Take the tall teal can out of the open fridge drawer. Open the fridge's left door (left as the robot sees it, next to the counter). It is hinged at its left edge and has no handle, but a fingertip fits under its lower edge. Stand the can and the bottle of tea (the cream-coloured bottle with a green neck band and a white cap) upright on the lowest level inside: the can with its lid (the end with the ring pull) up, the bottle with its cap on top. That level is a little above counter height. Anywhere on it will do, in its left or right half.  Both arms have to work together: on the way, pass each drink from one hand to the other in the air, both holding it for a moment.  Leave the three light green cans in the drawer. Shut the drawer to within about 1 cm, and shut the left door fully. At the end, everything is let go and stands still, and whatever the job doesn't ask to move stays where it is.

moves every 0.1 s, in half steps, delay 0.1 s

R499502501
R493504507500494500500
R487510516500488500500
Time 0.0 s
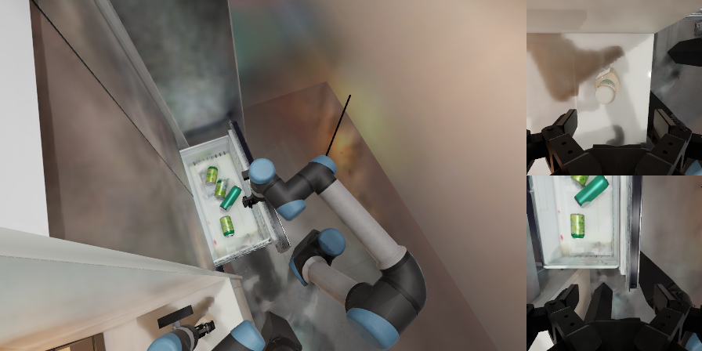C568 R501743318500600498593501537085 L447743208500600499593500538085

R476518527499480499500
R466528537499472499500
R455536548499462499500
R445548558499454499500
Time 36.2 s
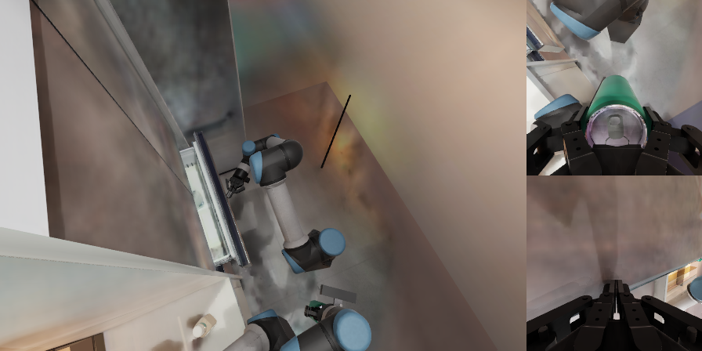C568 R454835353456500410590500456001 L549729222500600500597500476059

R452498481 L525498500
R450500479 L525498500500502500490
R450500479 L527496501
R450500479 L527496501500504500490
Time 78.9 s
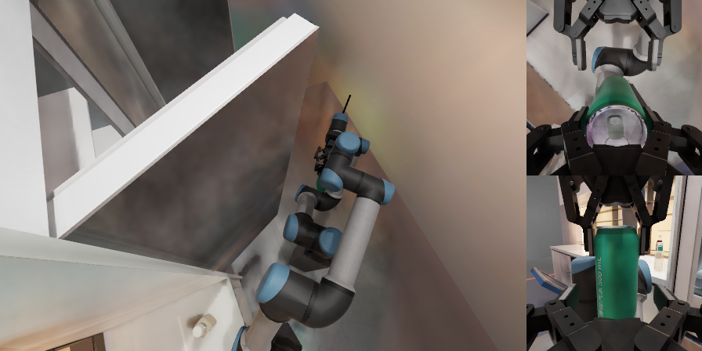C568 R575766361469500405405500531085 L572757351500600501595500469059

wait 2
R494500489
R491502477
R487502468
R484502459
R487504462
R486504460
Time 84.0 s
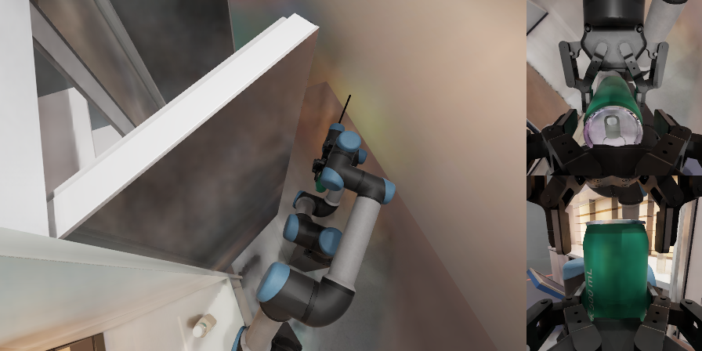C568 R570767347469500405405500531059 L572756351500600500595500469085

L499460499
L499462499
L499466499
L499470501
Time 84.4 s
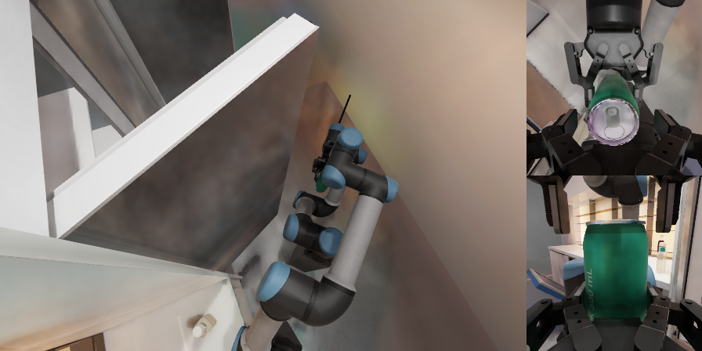C568 R570767347469500405405500531059 L572751351500600500595500469085

L499472501
L499474501
L500476500
L499478499
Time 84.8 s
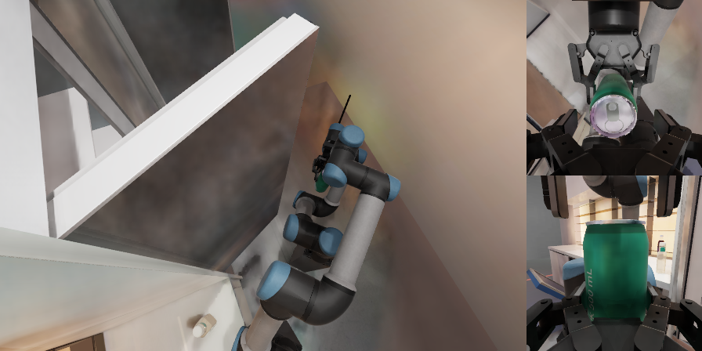C568 R570767347469500405405500531059 L572748351500600500595500469085

L499480499
L499482499
L499482501
L499484501
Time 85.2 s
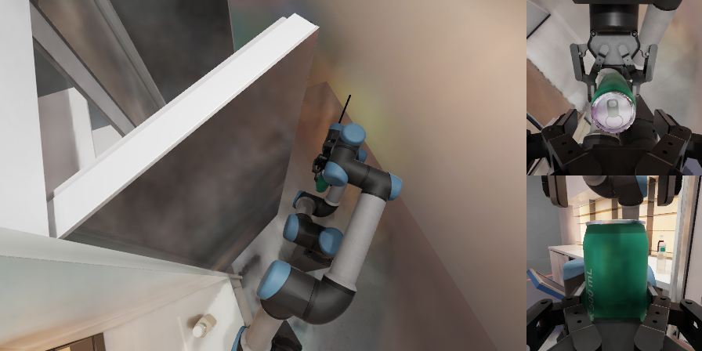C568 R570767347469500405405500531059 L572746351500600500595500469085

L499486501
L500488500
L499488499
L499490499
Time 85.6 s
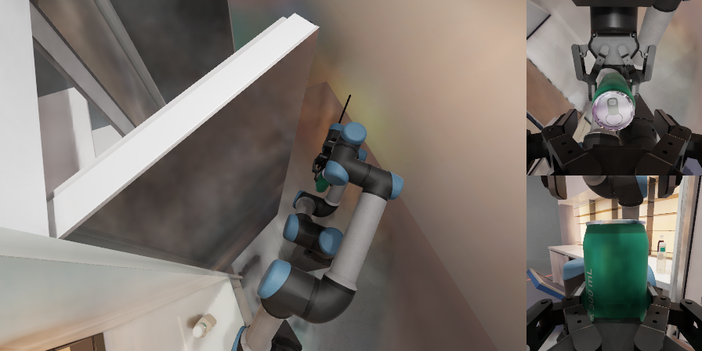C568 R570767347469500405405500531059 L572744351500600500595500469085

L499490499
L500490500
L499490501
L499490501
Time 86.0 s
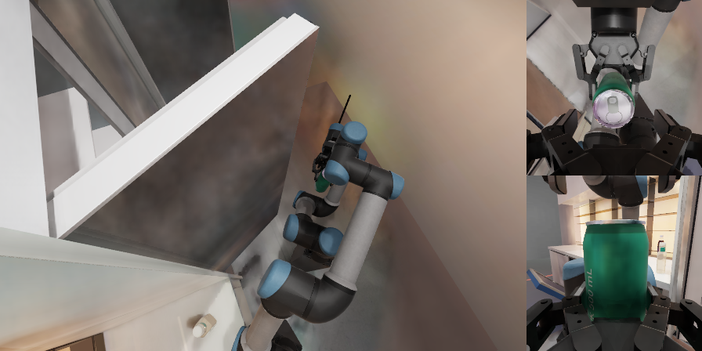C568 R570767347469500405405500531059 L572743351500600500595500469085

L499490501
L499490499
L499490499
L499490499
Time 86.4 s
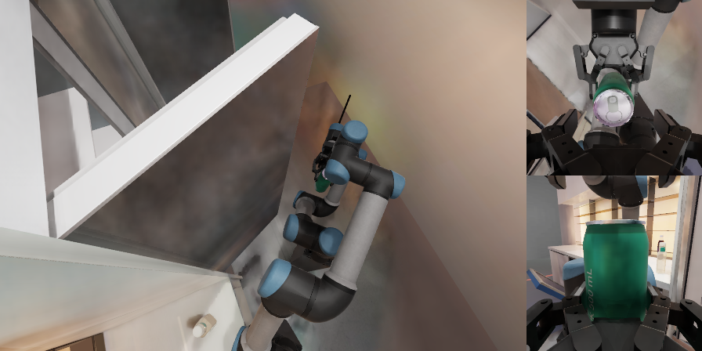C568 R570767347469500405405500531059 L572742351500600500595500469085

L499492499
L499494501
hold
hold
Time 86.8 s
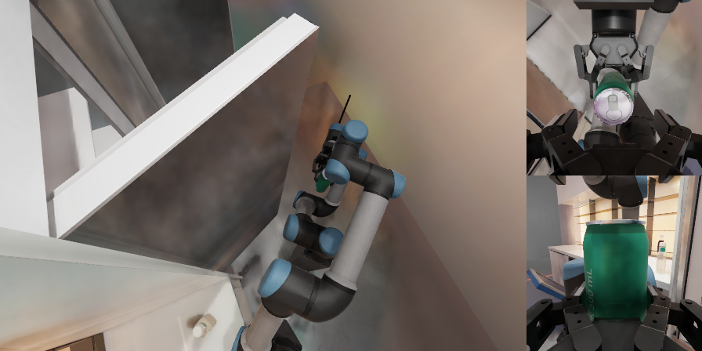C568 R570767347469500405405500531059 L572741351500600500595500469085

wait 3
R496500501
R480502503
R455502509500504500490
R424506515
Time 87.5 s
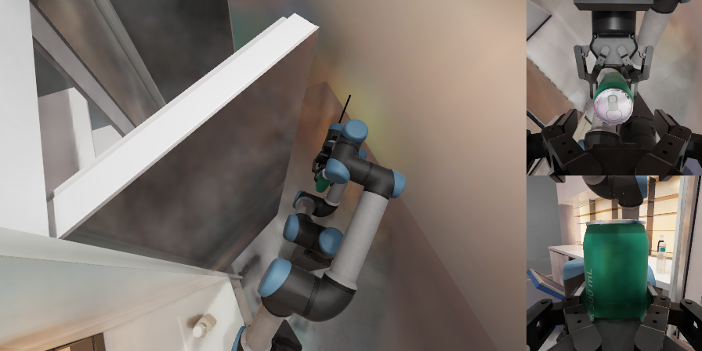C568 R569767347469500405405500531059 L572741351500600500595500469085

R388508519500508500490
R353512521500510500490
R321516520500514500490
R289518517500516500490
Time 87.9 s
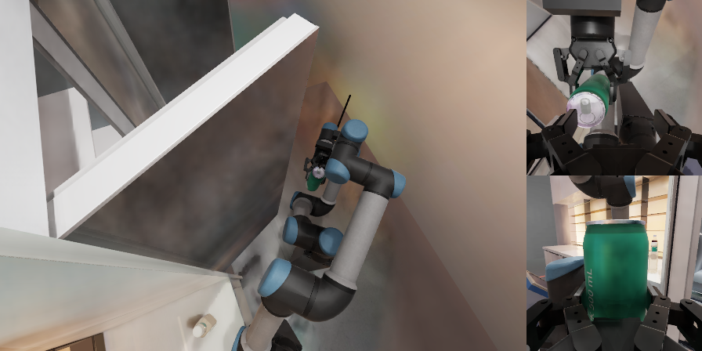C568 R558768349466500406406500534059 L572741351500600500595500469085

R262522510500518500490
R240524502500518500490
R294520499500514500490
R279522487499516501490
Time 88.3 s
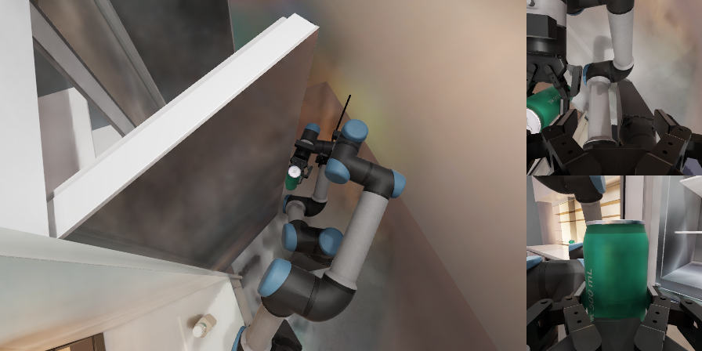C568 R531769350460500408408500540059 L572741351500600500595500469085

R262524473499518501490
R230526458499520501490
R282522462500516500490
R266524446500518500490
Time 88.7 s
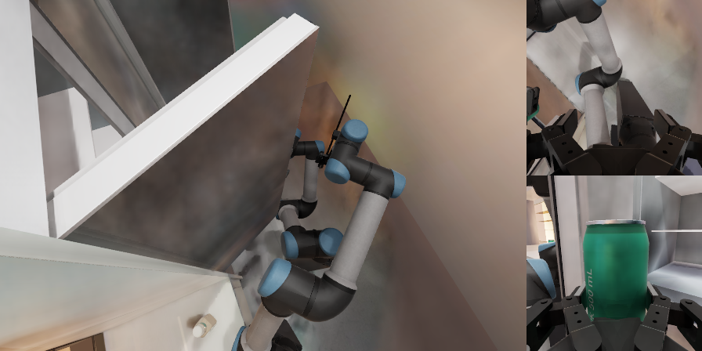C568 R503771348454500411411500546059 L572741351500600500595500469085

R255526430500518500490
R304522439500516500490
R284526419499516501490
R272528401497518500490
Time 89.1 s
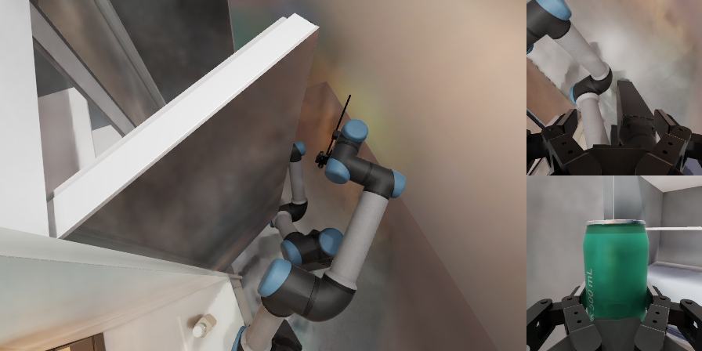C568 R475774341447501415415500553059 L572741351500600500595500469085

R318524416497514500490
R300526395499518499490
R294528376500518500490
R280530353500520500490
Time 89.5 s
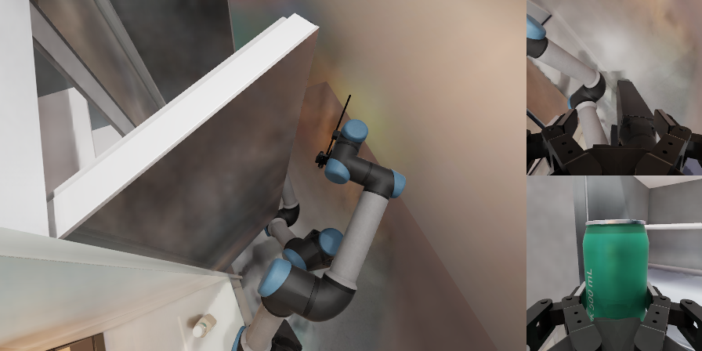C568 R451776330442500419419500558059 L572741351500600500595500469085

R327526377500516500490
R328526364500518500490
R336528353500518500490
R336530336500520500490
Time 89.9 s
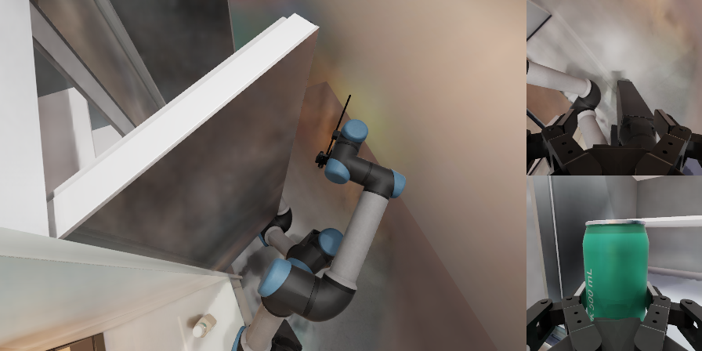C568 R428778314436500423423500564059 L572741351500600500595500469085

R342530324500520500490
R356530321499518499490
R373528327500518500490
R394528339500516500490
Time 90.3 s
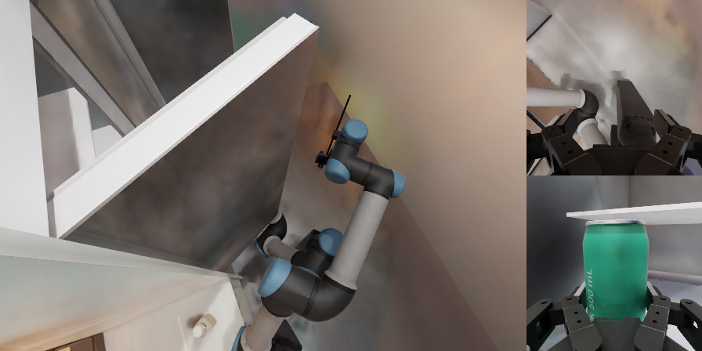C568 R409781294430500429429500570059 L572741351500600500595500469085

R413524355500514500490
R431522376500512500490
R448520401500510500490
R464516428500506500490
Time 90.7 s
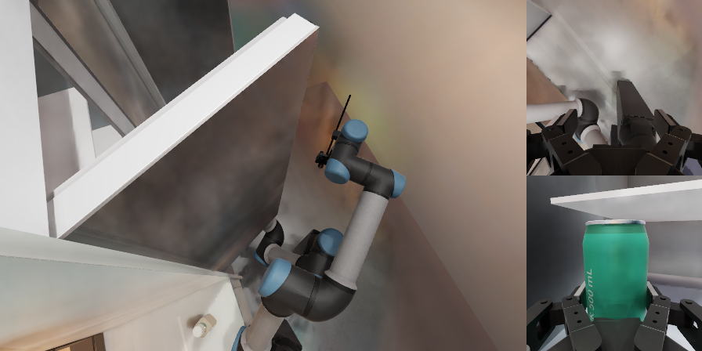C568 R398783276426500433433500574059 L572741351500600500595500469085

R478514453
R489510475
R494510486
R497508494
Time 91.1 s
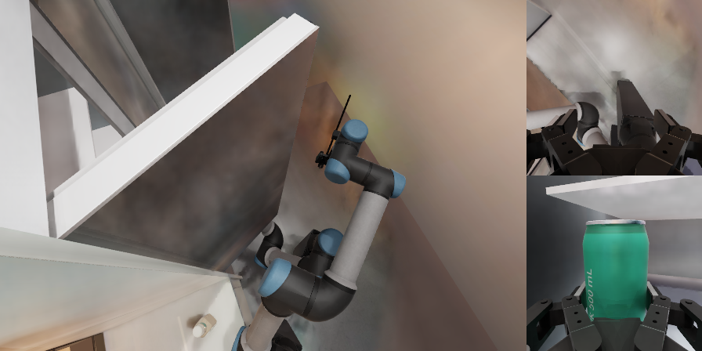C568 R394784270425500434434500575059 L572741351500600500595500469085

R499508496
R500508497
R499506499
R500506500
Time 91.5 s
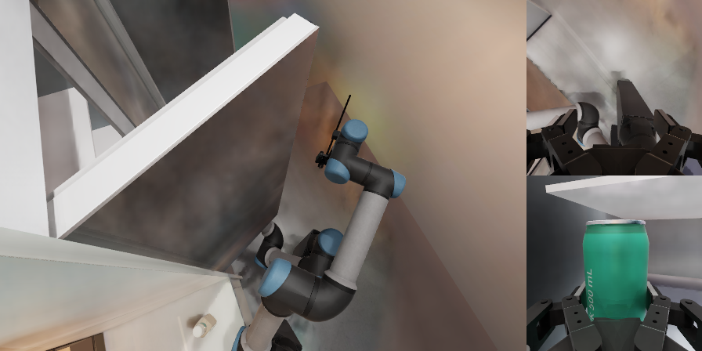C568 R394784269425500434434500575059 L572741351500600500595500469085

hold
hold
hold
hold
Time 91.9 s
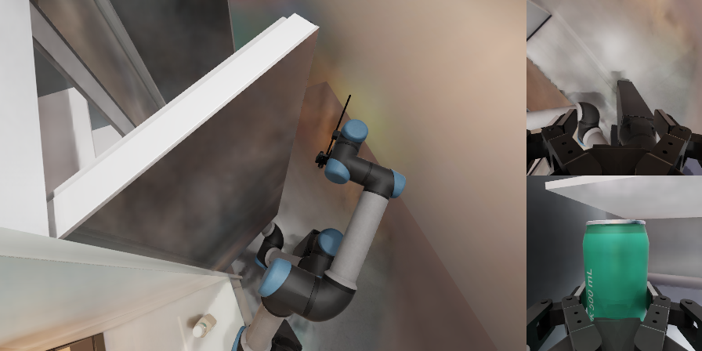C568 R394785269425500434434500575059 L572741351500600500595500469085

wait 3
R500502500
R500504500
R500506500
R500506500
R500508500
R500508500
R500508500
R500508500
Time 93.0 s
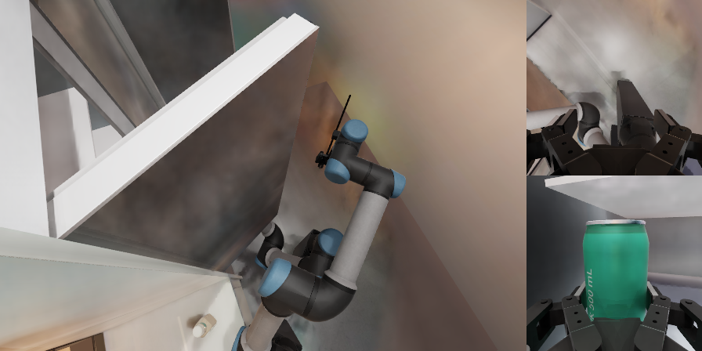C568 R394786269425500434434500575059 L572741351500600500595500469085

R500508500
R500508500
R500510500
R500508500
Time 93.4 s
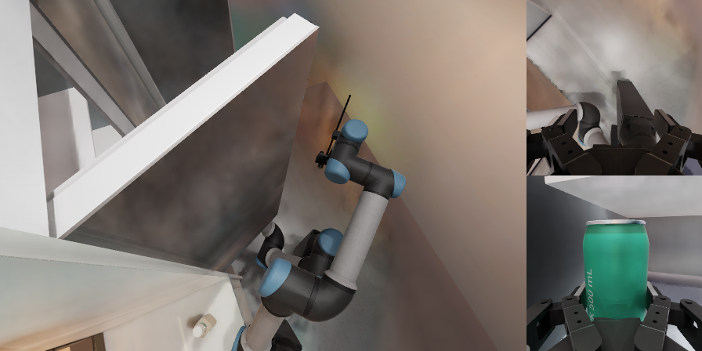C568 R394787269425500434434500575059 L572741351500600500595500469085

R500510500
R500508500
R500508500
R500508500
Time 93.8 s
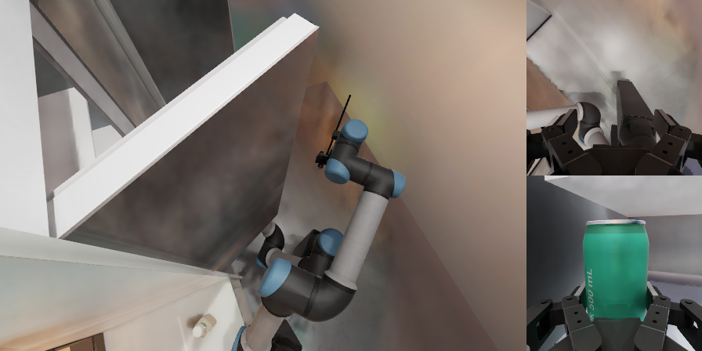C568 R394788269425500434434500575059 L572741351500600500595500469085

R500510500
R500508500
R500510500
R500508500
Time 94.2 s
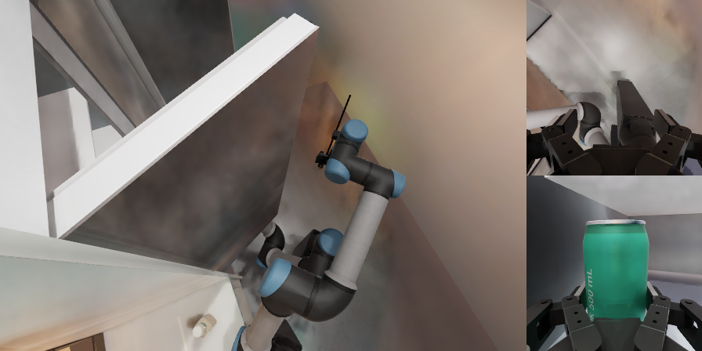C568 R394789269425500434434500575059 L572741351500600500595500469085

R500508500
R500508500
R500510500
R500508500
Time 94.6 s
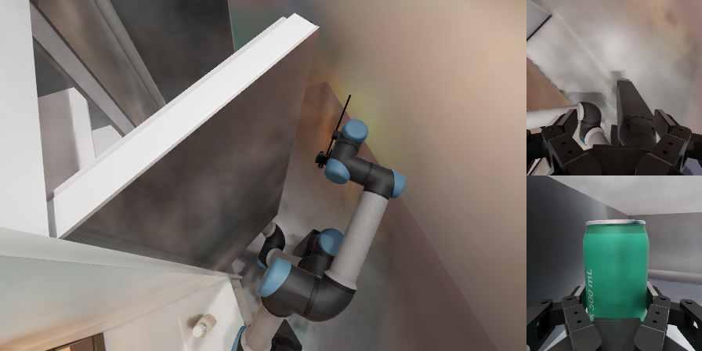C568 R394789269425500434434500575059 L572741351500600500595500469085

R500508500
R500508500
R500500500
hold
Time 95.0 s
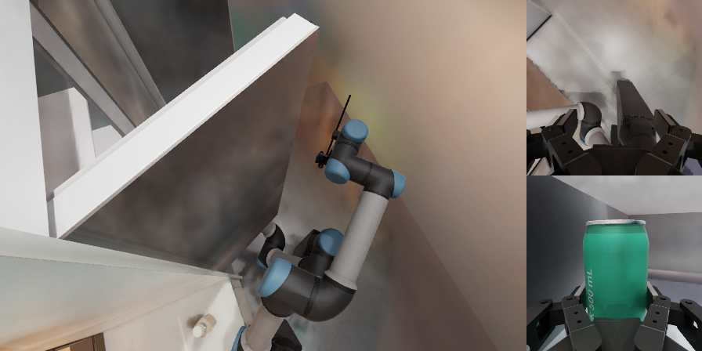C568 R394790269425500434434499575059 L572741351500600500595500469085

hold
R500498500
R500496500
R500494500
R500492500
R500492500
R500492500500500500524
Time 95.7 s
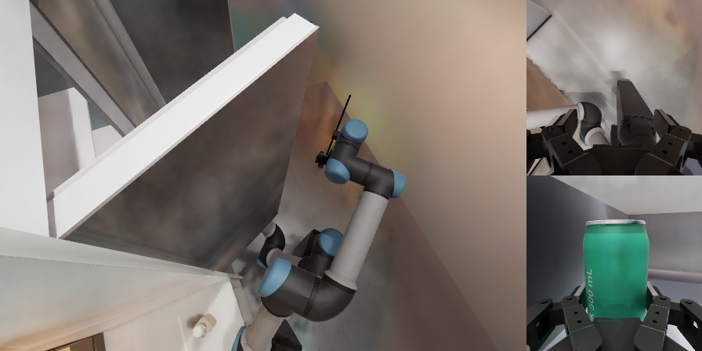C568 R394790269425500434434500575059 L572741351500600500595500469085

R500492500501500501524
R500492500501500501524
R501492499501500501524
R501494499501500501522
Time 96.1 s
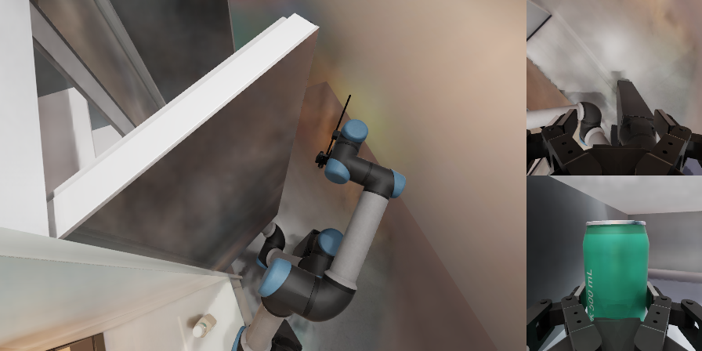C568 R394790269425500434434500575068 L572741351500600500595500469085

R501496499500500500507
hold
hold
hold
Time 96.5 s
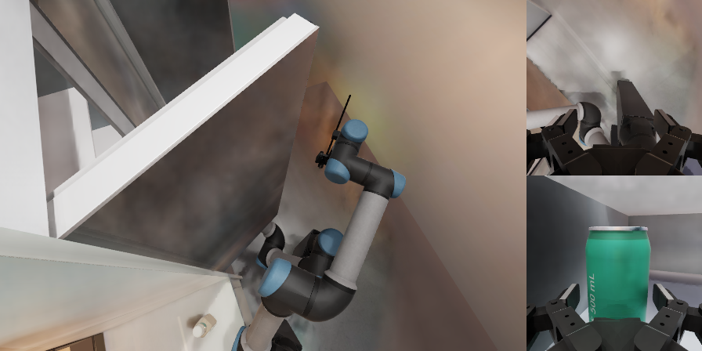C568 R394789269425500434434499575083 L572741351500600500595500469085

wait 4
R520484517
R540464536
R560446553
R574434565
R560446553
R544462538
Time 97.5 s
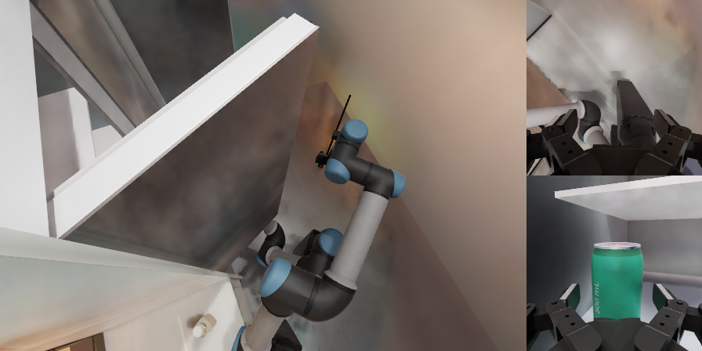C568 R400783274424500434434500576083 L572741351500600500595500469085

R526476522
R514488511
R507492507
R504496504
